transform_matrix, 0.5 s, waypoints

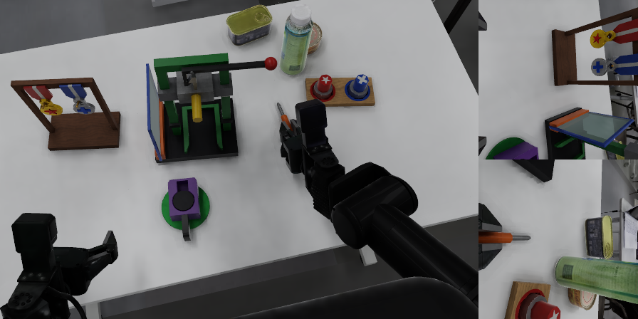R 559 -144 21, 82 11 -56, 13 -99 0, 13. L 375 265 119, 75 -14 -64, -18 -98 0, 100. Camera 136 32 900, 39 -6 -92, -16 -99 0
right matrix: 0.553 0.134 0.823 0.559 0.076 -0.991 0.110 -0.144 0.830 0.002 -0.558 0.021; gripper: 0.013
left matrix: 0.633 -0.178 0.753 0.375 -0.116 -0.984 -0.135 0.265 0.765 -0.002 -0.644 0.119; gripper: 0.100

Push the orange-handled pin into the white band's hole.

right matrix: 0.496 -0.016 0.868 0.474 -0.008 -1.000 -0.013 -0.037 0.868 0.000 -0.496 0.149; gripper: 0.000
left matrix: 0.634 -0.178 0.753 0.375 -0.116 -0.984 -0.135 0.265 0.765 -0.002 -0.644 0.119
